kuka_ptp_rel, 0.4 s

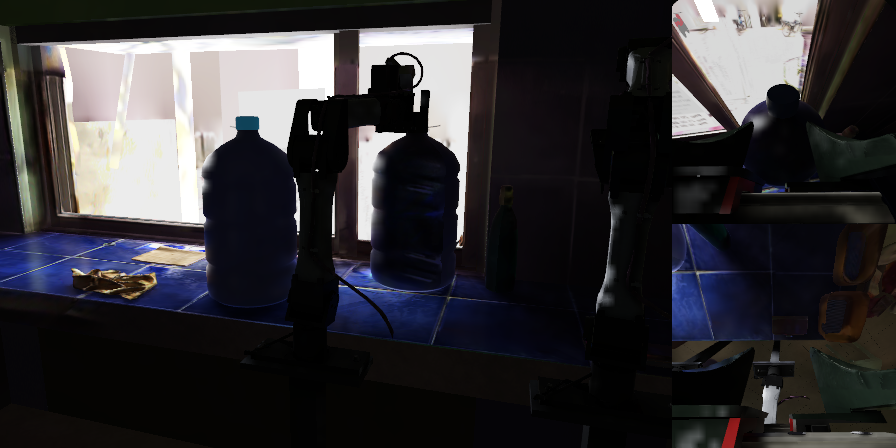R joints -11 85 111 -87 -5 -10, 275 -294 327, 49 -1 -87, 0 -100 1, 87. L joints -9 94 96 -3 0 0, 517 172 425, 99 -15 -2, -15 -99 0, 86. Camera -852 -73 475, 93 30 -22, 31 -95 0

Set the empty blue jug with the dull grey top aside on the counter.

L: PTP_REL {A1 -0.05, A2 9.32, A3 10.66, A4 -1.30, A5 -0.05, A6 0.00}
L: GRIP(86.9)
